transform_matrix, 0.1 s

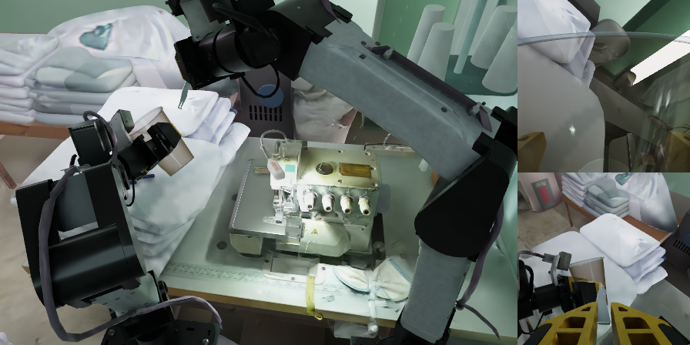R 269 158 438, 64 63 -44, 70 -71 0, 8. L 342 285 208, 91 -30 -30, -1 -71 70, 86. Camera -252 -19 699, 72 12 -68, 11 -99 -5
right matrix: 0.319 0.703 0.636 0.269 0.310 -0.711 0.631 0.158 0.896 -0.004 -0.445 0.438; gripper: 0.008
left matrix: 0.420 -0.007 0.908 0.342 0.634 -0.714 -0.298 0.285 0.650 0.700 -0.295 0.208; gripper: 0.086

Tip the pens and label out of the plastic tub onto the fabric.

right matrix: 0.318 0.703 0.636 0.269 0.309 -0.711 0.631 0.158 0.896 -0.004 -0.444 0.439; gripper: 0.000
left matrix: 0.346 -0.124 0.930 0.345 0.461 -0.841 -0.283 0.274 0.817 0.527 -0.234 0.206; gripper: 0.079
